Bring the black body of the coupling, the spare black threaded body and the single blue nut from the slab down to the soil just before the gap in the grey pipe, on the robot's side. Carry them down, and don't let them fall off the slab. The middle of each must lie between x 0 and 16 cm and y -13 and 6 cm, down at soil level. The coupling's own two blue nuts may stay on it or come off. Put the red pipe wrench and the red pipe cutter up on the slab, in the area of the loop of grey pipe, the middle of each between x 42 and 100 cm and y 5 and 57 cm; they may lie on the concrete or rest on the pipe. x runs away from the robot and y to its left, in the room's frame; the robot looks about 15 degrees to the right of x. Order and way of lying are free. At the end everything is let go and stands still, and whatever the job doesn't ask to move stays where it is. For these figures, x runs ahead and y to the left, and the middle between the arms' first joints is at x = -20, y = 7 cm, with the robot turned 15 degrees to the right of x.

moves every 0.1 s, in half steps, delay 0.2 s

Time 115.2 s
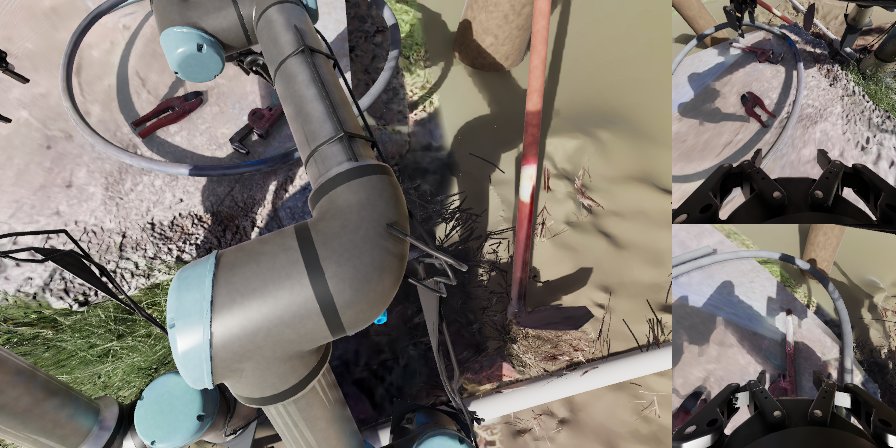C565 R446639402520594527581500441078 L327621379534594508482515403088

hold
hold
hold
hold
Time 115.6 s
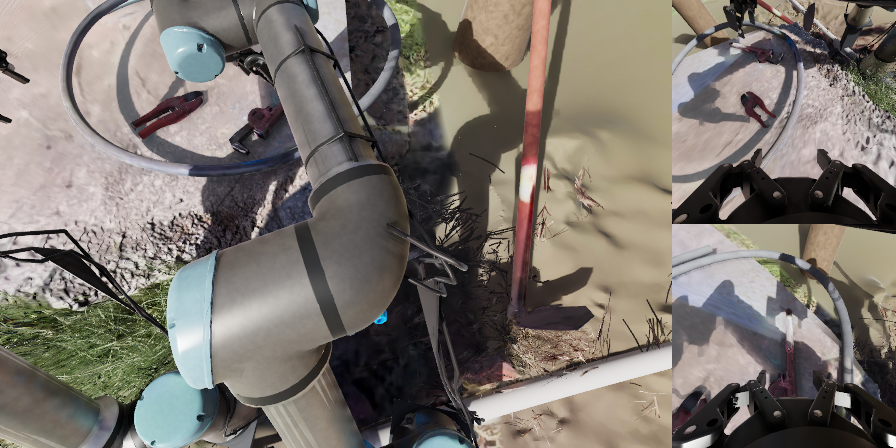C565 R446639402520594527581500441078 L327621379534594508482515403088

hold
hold
hold
hold
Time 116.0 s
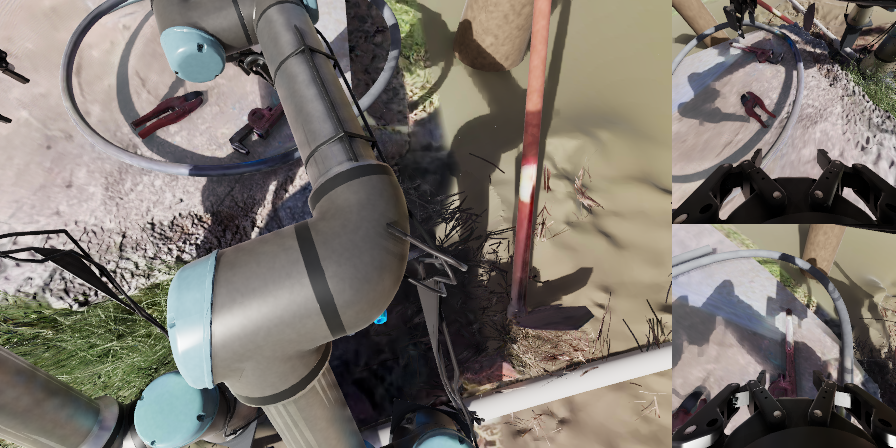C565 R446639402520594527581500441078 L327621379534594508482515403088

done
